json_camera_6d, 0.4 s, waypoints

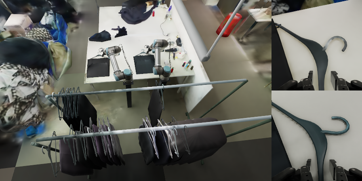R 224 -756 2764, -39 30 87, 39 -80 45, 41. L -655 -686 2698, -58 16 80, 38 -82 43, 40. Camera 2014, 2 -51 -86
{"right": {"position": [0.224, -0.756, 2.764], "rotation": [-0.833, -0.515, -0.202, 0.388, -0.804, 0.450], "gripper": 0.041}, "left": {"position": [-0.655, -0.686, 2.698], "rotation": [-0.726, -0.551, -0.412, 0.377, -0.819, 0.433], "gripper": 0.040}}

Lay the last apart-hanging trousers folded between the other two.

{"right": {"position": [0.252, -0.784, 2.686], "rotation": [-0.833, -0.516, -0.200, 0.389, -0.804, 0.450], "gripper": 0.040}, "left": {"position": [-0.628, -0.724, 2.602], "rotation": [-0.721, -0.493, -0.487, 0.337, -0.864, 0.375], "gripper": 0.040}}
